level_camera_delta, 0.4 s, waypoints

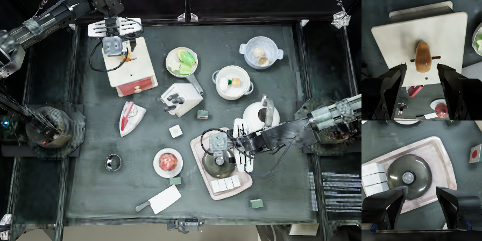R 141 842 113, -35 94 0, -1 0 100, 47. L -192 768 425, 2 98 -20, 99 1 14, 45. Camera 925, -1 97 24, 100 1 0

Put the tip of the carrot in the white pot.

R500500500500500500499 L502529496500499500501
